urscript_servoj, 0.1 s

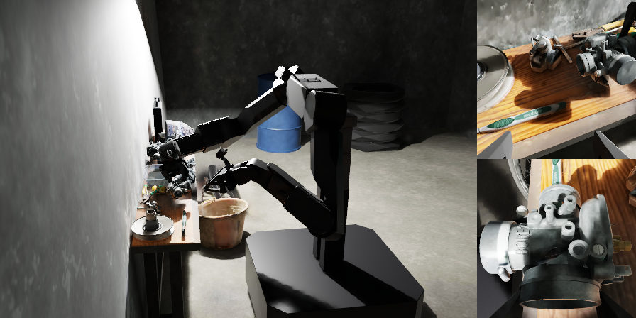R joints -49 20 49 -51 -80 64 65, 594 -52 63, -18 80 -57, 93 -6 -36, 47. L joints 9 -35 -43 129 21 31 -46, 487 121 128, 83 -35 -43, -39 -92 -1, 54. Torso joints 200. Base. Camera 622 1687 796, -14 -93 -34, -99 15 0
servoj([-0.8530, 0.3547, 0.8593, -0.8897, -1.3926, 1.1194, 1.1359]) # right
rq_move(134) # right
servoj([0.1553, -0.6050, -0.7431, 2.2505, 0.3722, 0.5460, -0.8114]) # left
rq_move(118) # left
set_torso([0.200])
set_base([0.000, 0.000, 0.0000])

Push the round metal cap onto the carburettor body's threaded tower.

servoj([-0.8413, 0.3575, 0.7842, -0.9536, -1.1787, 1.1423, 1.0435]) # right
rq_move(170) # right
